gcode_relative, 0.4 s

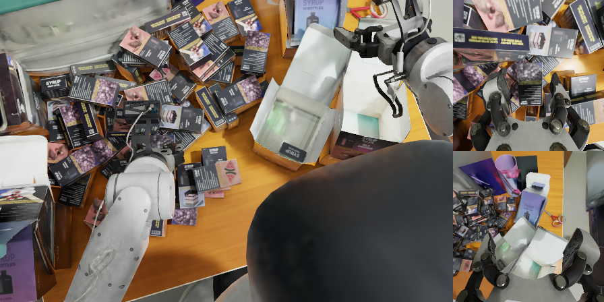R 464 -250 319, 82 10 -57, 12 -99 0, 121. L 403 154 77, 52 -12 -85, -23 -97 0, 71. Camera 165 76 1022, 20 -5 -98, -26 -97 0

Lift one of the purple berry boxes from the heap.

T2 G91 G1 X0.4 Y-0.3 Z-3.2 A0.0 B-0.1 C0.0 S70.0
